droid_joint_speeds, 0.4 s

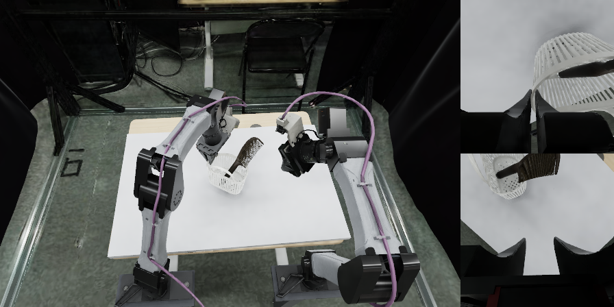R joints -1 69 71 -58 -30 -39, 275 -166 240, 49 50 -71, 73 -68 2, 41. L joints -24 120 111 -73 4 13, 365 60 133, 9 -12 -99, -62 -79 4, 5. Camera -151 28 923, 56 -4 -83, -6 -100 1

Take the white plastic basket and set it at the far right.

[0.61, 0.14, -0.24, 0.60, -0.01, 0.13, 0.54, -0.02, 0.05, 0.08, -0.04, -0.02, -0.02, 1.00]
